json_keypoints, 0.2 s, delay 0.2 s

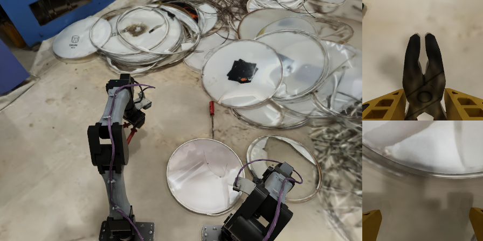R 133 -284 34, 3 14 -99, 91 -40 -3, 93. L 422 208 128, 6 -7 -100, -58 -82 2, 36. Camera -116 -5 945, 56 1 -83, 3 -100 1
{"right": {"points": [129.5, -301.2, 152.5, 81.3, -261.2, 35.6, 184.7, -306.7, 32.0]}, "left": {"points": [414.4, 215.6, 247.6, 405.9, 184.6, 128.6, 438.3, 230.5, 127.6]}}

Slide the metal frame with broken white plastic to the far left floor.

{"right": {"points": [137.4, -302.6, 152.9, 91.7, -265.6, 34.0, 196.6, -307.7, 34.3]}, "left": {"points": [413.7, 229.0, 262.3, 416.7, 213.9, 142.9, 428.0, 230.4, 142.8]}}
